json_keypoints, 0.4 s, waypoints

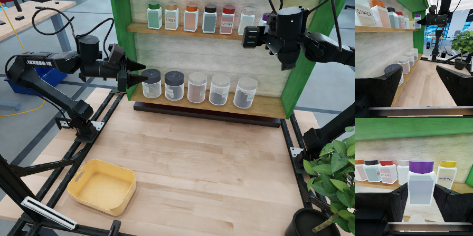R 174 -213 467, 99 15 -4, 15 -99 0, 44. L 52 189 337, 36 -92 -18, -93 -36 -1, 74. Camera -593 -34 717, 74 11 -66, 16 -99 1
{"right": {"points": [55.9, -230.9, 471.9, 169.8, -181.5, 467.1, 179.2, -245.0, 467.4]}, "left": {"points": [9.3, 299.0, 358.6, 8.8, 172.0, 336.8, 95.9, 206.1, 337.3]}}

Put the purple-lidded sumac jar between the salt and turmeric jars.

{"right": {"points": [73.6, -225.1, 481.7, 192.3, -196.4, 476.9, 194.5, -242.1, 477.2]}, "left": {"points": [9.3, 299.0, 358.6, 8.5, 172.0, 336.8, 96.0, 206.1, 337.3]}}
